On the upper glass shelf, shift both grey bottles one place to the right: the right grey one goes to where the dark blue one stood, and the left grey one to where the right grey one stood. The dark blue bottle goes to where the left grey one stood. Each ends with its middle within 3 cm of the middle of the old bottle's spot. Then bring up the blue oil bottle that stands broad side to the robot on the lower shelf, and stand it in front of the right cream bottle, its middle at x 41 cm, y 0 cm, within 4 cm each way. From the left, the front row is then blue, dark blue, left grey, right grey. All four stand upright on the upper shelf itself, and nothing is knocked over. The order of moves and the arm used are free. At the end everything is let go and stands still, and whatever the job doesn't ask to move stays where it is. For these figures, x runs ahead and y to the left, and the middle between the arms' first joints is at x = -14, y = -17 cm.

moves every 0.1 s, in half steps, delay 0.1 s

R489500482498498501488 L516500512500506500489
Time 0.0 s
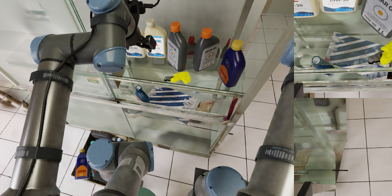C556 R624620349511587548597502475088 L480619385514588545596499472088

R478500464496496499488 L533498522500514500489
R446500436492490500489 L558496547498526501489
R424500423488488501500 L571492558498532501500
R390500428486486502500 L577492573498540501500
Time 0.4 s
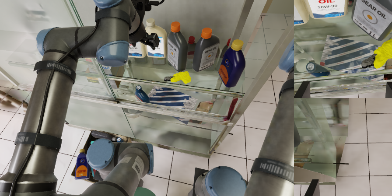C556 R616620340508589544598501480075 L488619392519589542592499460077

R374500444484488500500 L575488573501542502500
R357502475485490500500 L569486581501546502500
R357500498488492501500 L565484582500546500500
R361500530496496501500 L556482587500548500500
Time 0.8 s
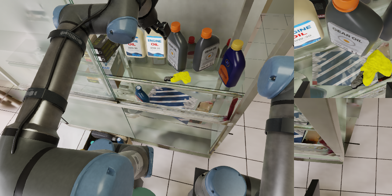C556 R592620334505593536599500486075 L501616406530589535577500436077

R368500549 L551480590502550499500
R385500582512504497500 L541480593502550499500
R400500601520508497500 L535482592501550498500
R433498623533518493500 L525492570500538500500
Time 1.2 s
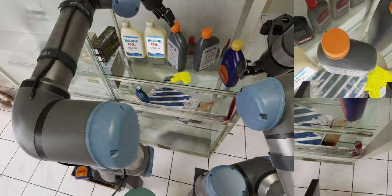C556 R570620347506591541599500485075 L509613422540589524553500415077

R455500630537526492500 L518502551500526500500
R485502626541536489500 L509506525500512500500
R499504614540540487500 L505500511
R514506602537544484500
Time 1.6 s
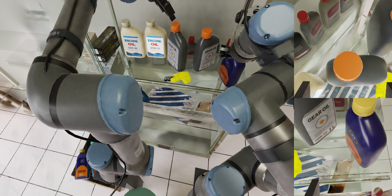C556 R565620369522578559594500465075 L512613429542588520542500409077

R519508596535546483500
R527512586529542484500
R531516579525538483500
R530520560515526488500
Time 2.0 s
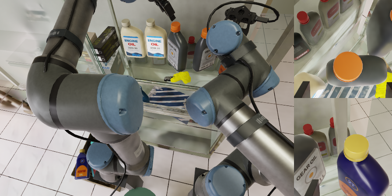C556 R569621385546562564581500441075 L512613429542588520542500409077

R529522546510518491500
R516514523503506497500
R506508509
hold
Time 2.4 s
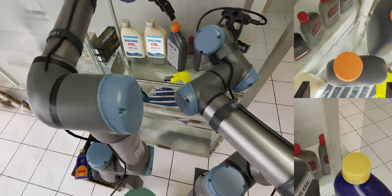C556 R573624391553557562576499435075 L511613429542588520542500409077

hold
R513512509 L509520502
R525526518 L518538506
R540542533 L531562508
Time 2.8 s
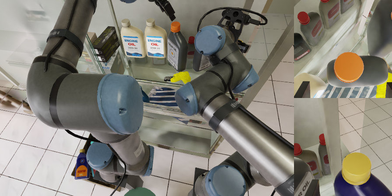C556 R575626393553557562576500435075 L513616429543588520543500410077

R544550542 L536572511
R542546541 L534568510
R534538535 L527556509
R523526525 L520542507
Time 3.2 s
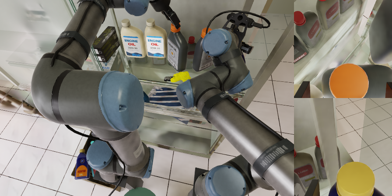C556 R582634400553557562576500435075 L518627431543588520543500410077

R521524524 L518538506
R512514513500500500460 L511522501500500500460
R505506505500500500460 L504512499500500500460
R500500500500500500460 L499502498500500500460
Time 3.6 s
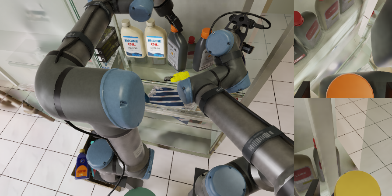C556 R585637403553557562576500435058 L521631432543588520543500410061

R500500500500500500460 L501502498500500500460
R500502500500500500460 L501500498500500500460
R498500501500500500460 L499500498500500500460
R500500500500500500460 L499500498500500500460
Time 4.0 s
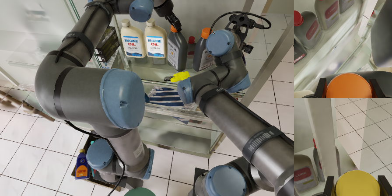C556 R585637403553557562576500435046 L521632432543588520543500410045

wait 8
L502486499
L504472499
L505446497500498500490
L507432496502496499490
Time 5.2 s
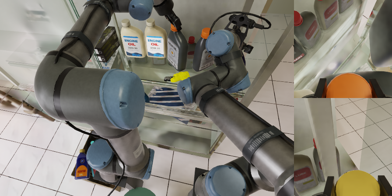C556 R585637403553557562576500435046 L521628432542588519543499410045

L508408492502492499490
L507392488502490499490
L502378485502488499490
L496380485500486500490
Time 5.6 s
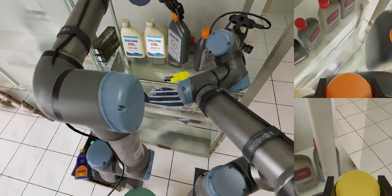C556 R585637403553557562576500435046 L522610430541588522548499412045

R495486497 L483382484500482500490
R492472494 L473386482500478500490
R475454484 L457410485502474499490
R463444477502498501490 L446426485502472499490
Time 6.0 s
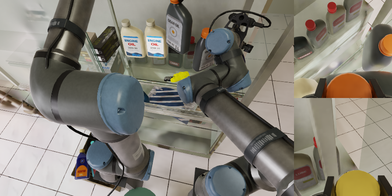C556 R583634401553558562576499435046 L517591426538589527559499420045

R427442465502490501490 L430460487502472499490
R407444460502484499490 L420478488502472499490
R382452469502476499490 L404510490502470501490
R379458480502472499490 L399530491501468502490
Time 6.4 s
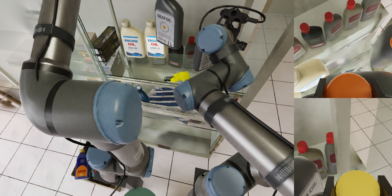C556 R567625395547558566582499443046 L503587424532588534573500432045

R372468502502466501490 L397550494500470500490
R372470517502464501490 L402556497502474499490
R377472545502460501490 L405566500502478499490
R381472560502460499490 L409568499502478499490
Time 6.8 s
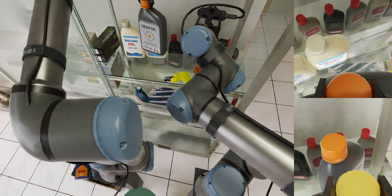C556 R544620397531558576593500463046 L485597423525589539584500445045

R395476581502462499490 L411574501500478500490
R404480591500464500490 L415574500502480499490
R421490601501468502490 L422570502502484499490
R428498606501470502490 L430566502502486499490
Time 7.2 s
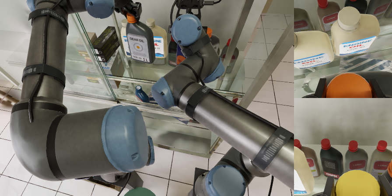C556 R526617413512558581599499486046 L469612423520588542590500457045

R448520594502476501490 L451546503500490500490
R462534582502480499490 L463534501500492500490
R481560561502488499490 L482514503
R489572553502492499490 L492506502
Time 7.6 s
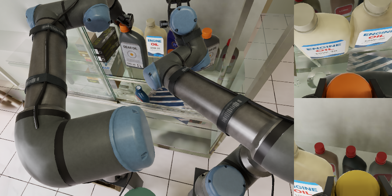C556 R518624429501558582600500499046 L461620423518589542592499462045

R498570532 L501496502
R501558518 L501496502
R502536506 L501496502
R501528504
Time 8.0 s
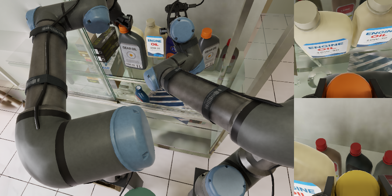C556 R517636433500558582600499501046 L461619423518589543592499462045

R501510502
R502506499
R502504499
R502504499
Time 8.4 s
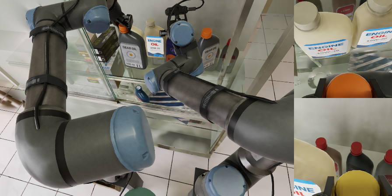C556 R517636433499557582600500501046 L462619423518588543592500462045

R502504499
R502504499
R502504499
R502504499
R502504499498500501530
R502504499498500501530
R502504499498500501530
R502500499500500500522
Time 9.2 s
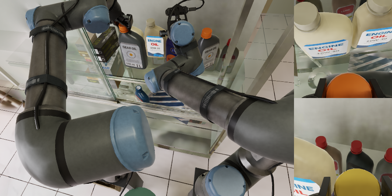C556 R517637433499558582600500501066 L462619423518588543592500462045

R502500499500500500510
hold
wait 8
R500488484
R500478469
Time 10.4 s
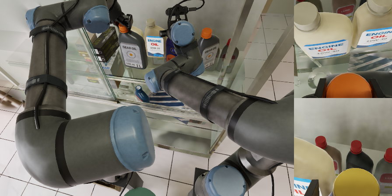C556 R518637433499558582600500501076 L462619423518588543592499462045

R501472442500498500500
R502474429500496500500
R517474398500492500500
R529474381500492500500
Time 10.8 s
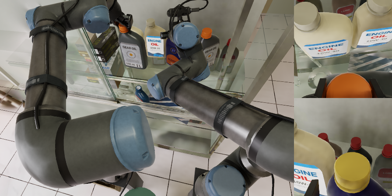C556 R518631420497557582600500503076 L462619423518588543592499462045

R553476387500490500500
R565478409500490500500
R592478447500490500500
R608474470500492500500
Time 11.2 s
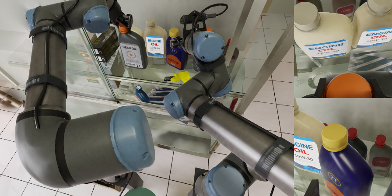C556 R530627402492557582600501510076 L462619423518588543592500462045

R619474504
R613470520500496500500
R586476529
R560482524
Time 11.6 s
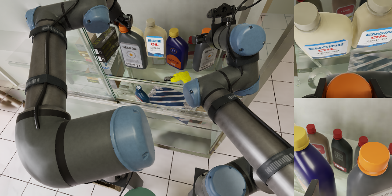C556 R551622404489557581599501513076 L462619423518588543592500462045

R526492514
R512496507
hold
hold
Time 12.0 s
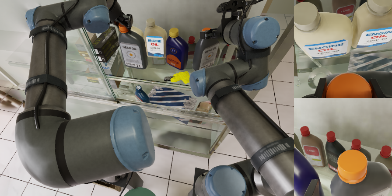C556 R554621406489557581599501513076 L462619423518588543592500462045

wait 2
R495514514
R493526527500502500500
R492540548499504498500
R492544558
R494540555500504500500
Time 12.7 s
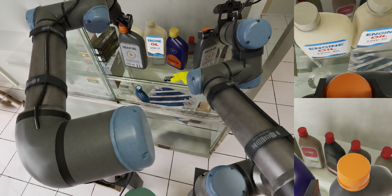C556 R553627413491558581599500511076 L462619423518588543592500462045

R493530545
R497520534
R497518530
R500510516500500500460
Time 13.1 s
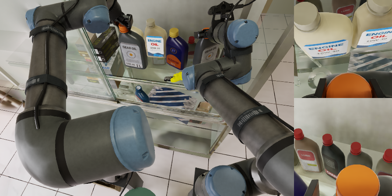C556 R552631420492557582600500510076 L462619423518588543592500462045

R500506508500500500460
R501500502500500500460
R500500500500500500460
R500500500500500500460
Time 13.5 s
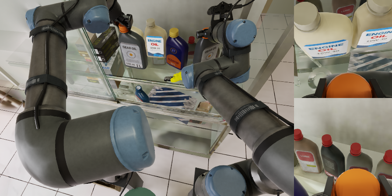C556 R552632421492557582600500510046 L462619423518588543592500462045

R500500500500500500460
R500500500500500500460
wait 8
R503488497500502500490
R509476494500504500490
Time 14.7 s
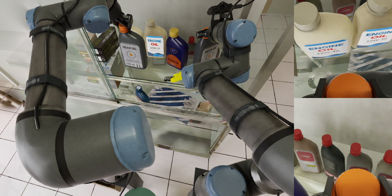C556 R552632421492557581600500510046 L462619423518588543592500462045

R524466479500512500490
R536464470502518499490
R559472449502530499490
R573482438500536500490
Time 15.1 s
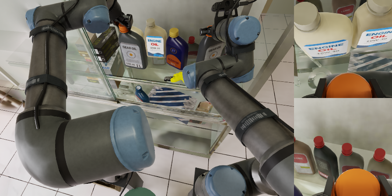C556 R558627416501557582600500499046 L462619423518588543592500462045

R584490426500542500490
R585492424500542500490
R574506435502536499490
R560514447502530499490
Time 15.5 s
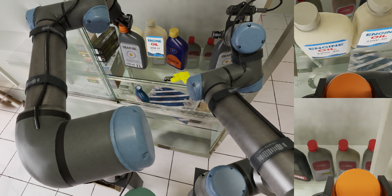C556 R574626402522558579596500473046 L462619423518588543592500462045

R537526468500518500490
R524526479500512500490
R508526492
R505520497
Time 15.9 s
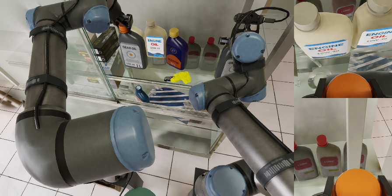C556 R579631398529558576593500464046 L462619423518588543592500462045

R500510500
R500504500
hold
hold
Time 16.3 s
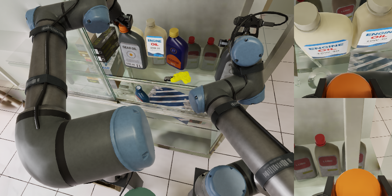C556 R579632398529557577593500464046 L462619423518588543592500462045

R500502500500502500522 L514500492
R500502500500502500522 L527498485
R500502500500500500522 L551498472
R500502500500500500515 L562498467501498502490
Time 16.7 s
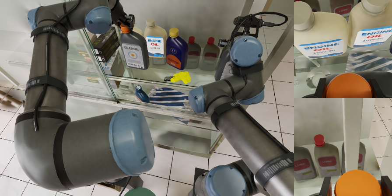C556 R579632398530557576593500464065 L466619421518588543592500462045

R494490485498498501500 L589498454
R490476471 L602496446500496500490
R479464445494490502500 L615496441502494499490
R472462433493484504500 L615496443502490499490
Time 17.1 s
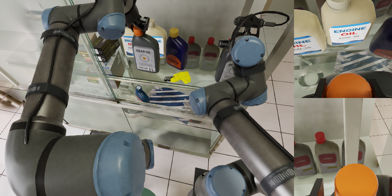C556 R578629393528559576594500465068 L483618412517588543593500464045

R449470410486466504500 L617496442500486500490
R431480396485454504500 L617496442500482500490
R406500401486444502500 L618494446500474500490
R391518415490442503500 L619496450502470499490
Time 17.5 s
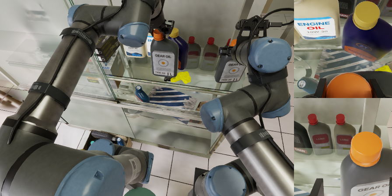C556 R566625375507566575600500491068 L505618401512588545597500475045

R382536446496444501500 L619496467500464500490
R383540465502450499500 L619500479500462500490
R408534487504464501500 L616500509500464500490
R433524495504476501500 L610502527500470500490
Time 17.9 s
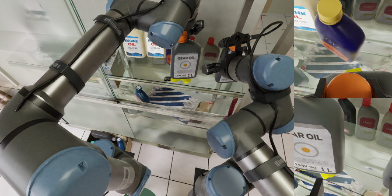C556 R545632368483567573597500523068 L527618397501588547600500498045

R471510499502490501500 L604502557500480500490
R485506500 L602504573500486500490
L588506584500498500490
L580508582500506500490
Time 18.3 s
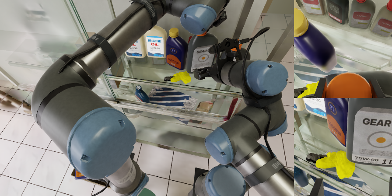C556 R542634368480566573596500527068 L545618409496589546600500508045

L556512570500518500490
L540512560502522499490
L519516542500534500490
L512518536500540500490
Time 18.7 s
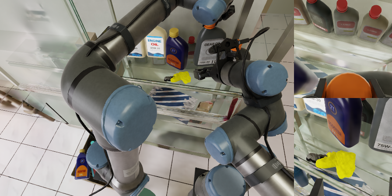C556 R542634368480566573596500527068 L554621421503588547600500494045

L498528523500546500490
L491532515502544499490
L488536503502534499490
L490538503500524500490
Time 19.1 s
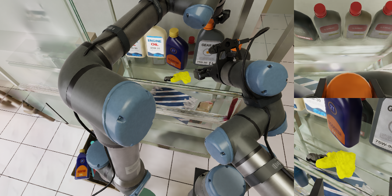C556 R542634368480566573596500527068 L553627424516588544594500467045

L494532500500512500490
L496524501
L498510499
L498504499
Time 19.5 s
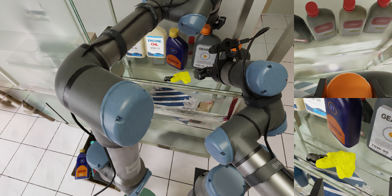C556 R542634368480566573596500527068 L553632424518588543592500462045

hold
hold
hold
R482508503500494500500 L498502499500500500532
R464516505502488501500 L499502498500500500532
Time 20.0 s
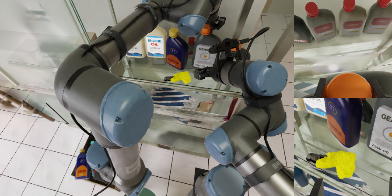C556 R541634368479565573596500527068 L553632424518588543592500462045

R426532511504478501500 L500502500500500500532
R404542513505472503500 L500500500500500500524
R381554519507466502500 L496484493500498500512
R377558520507464504500 L494470485
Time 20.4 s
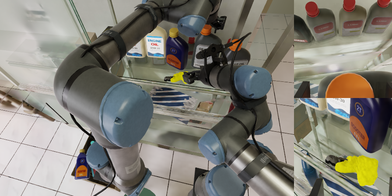C556 R525641370466563570590501543068 L552632424518588543592500462077

R372562523509466504500 L489448472504496499500
R374564523507468504500 L486438462508496498500
R376570524510470506500 L471420446513490495500
R380574523510472508500 L462412434515488494500
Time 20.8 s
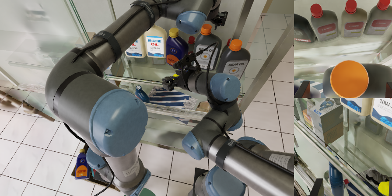C556 R502652375450557565580500561068 L549621418517586547594500465077

R386580522511476510500 L445404424519484493500
R390582521509478510500 L437406424519482495500
R401588516509482510500 L423412427521480494500
R408590514511484510500 L418414431521480494500
